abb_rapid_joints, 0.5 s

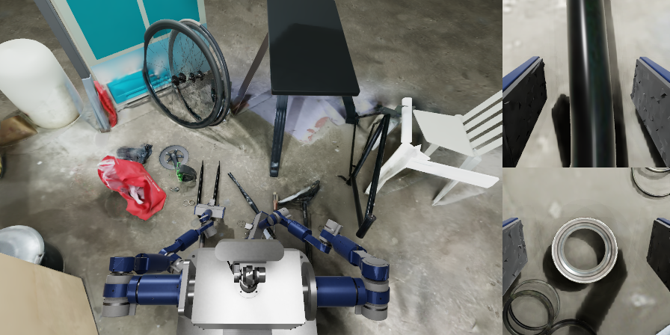R joints -55 98 28 -30 48 42 -41, 398 -7 36, 11 34 -93, 95 -30 1, 69. L joints -104 -104 122 -38 42 32 -57, 560 199 29, 58 -3 -81, -11 -99 -5, 49. Camera -142 3 1584, 53 -1 -85, 1 -100 2
T_ROB_R: MoveAbsJ [-54.7,98.1,27.9,-30.2,47.9,42.1,-41.5], vmax, fine, tool0;
T_ROB_R: g_MoveTo 69.3;
T_ROB_L: MoveAbsJ [-104.2,-103.5,122.3,-37.8,41.8,32.0,-57.4], vmax, fine, tool0;
T_ROB_L: g_MoveTo 49.3;

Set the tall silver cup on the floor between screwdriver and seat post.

T_ROB_R: MoveAbsJ [-55.1,100.8,31.4,-22.6,48.7,38.6,-47.8], vmax, fine, tool0;
T_ROB_R: g_MoveTo 57.9;
T_ROB_L: MoveAbsJ [-104.2,-103.5,122.3,-37.8,41.9,32.0,-57.5], vmax, fine, tool0;
T_ROB_L: g_MoveTo 50.0;
